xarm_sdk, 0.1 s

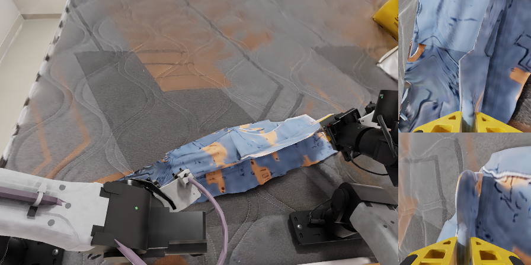R 207 -372 117, 74 -3 -68, -60 -49 -63, 9. L 87 52 79, 64 -9 -76, -70 -48 -53, 9. Camera -97 4 572, 56 -10 -82, -10 -99 5
right.set_servo_cartesian([207.0, -372.1, 116.7, -136.8, -22.1, -70.2])
right.set_gripper_position(82)
left.set_servo_cartesian([86.7, 51.7, 79.3, -145.3, -21.8, -69.6])
left.set_gripper_position(79)

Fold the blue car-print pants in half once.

right.set_servo_cartesian([205.1, -373.8, 109.8, -138.5, -23.0, -69.0])
right.set_gripper_position(33)
left.set_servo_cartesian([87.5, 52.1, 79.0, -145.5, -21.3, -69.3])
left.set_gripper_position(34)
